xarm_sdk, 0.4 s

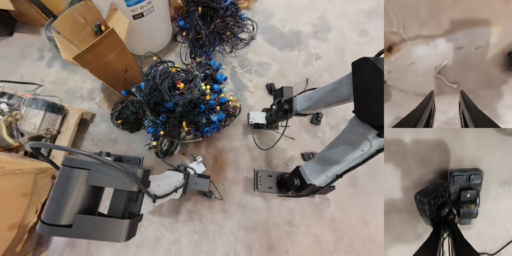R 273 -315 50, 7 1 -100, 100 6 7, 10. L -20 52 65, 0 1 -100, -76 -65 0, 31. Camera 49 -2 738, 23 7 -97, 10 -99 -4
right.set_servo_cartesian([272.7, -315.0, 50.5, 176.1, -0.2, 93.3])
right.set_gripper_position(83)
left.set_servo_cartesian([-20.1, 52.3, 65.2, -179.8, 0.6, -49.1])
left.set_gripper_position(270)

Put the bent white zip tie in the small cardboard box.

right.set_servo_cartesian([247.5, -316.8, 40.3, 180.4, 0.1, 93.6])
right.set_gripper_position(0)
left.set_servo_cartesian([-24.5, 65.0, 68.6, -179.1, 0.7, -26.6])
left.set_gripper_position(275)
